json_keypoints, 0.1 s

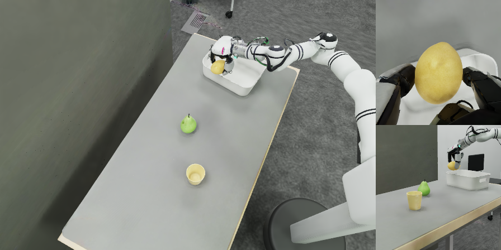R 504 -97 153, 5 -3 -100, 91 -40 6, 57, tips 32 29 155, 30 111 163, 7 68 91, -12 70 87, -32 71 81. Camera 283 697 1111, 20 -43 -88, -90 -45 1
{"arm": {"points": [498.2, -93.6, 273.2, 468.9, -81.0, 151.2, 539.5, -112.4, 155.6], "thumb": [32.2, 29.2, 155.2], "index": [29.7, 111.2, 163.2], "middle": [7.4, 67.8, 91.1], "ring": [-12.1, 69.9, 86.6], "little": [-31.6, 71.5, 81.5]}}

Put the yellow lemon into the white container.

{"arm": {"points": [486.9, -128.3, 271.6, 477.5, -125.9, 150.9, 507.9, -140.0, 152.9], "thumb": [32.3, 28.4, 155.2], "index": [29.7, 111.3, 163.2]}}
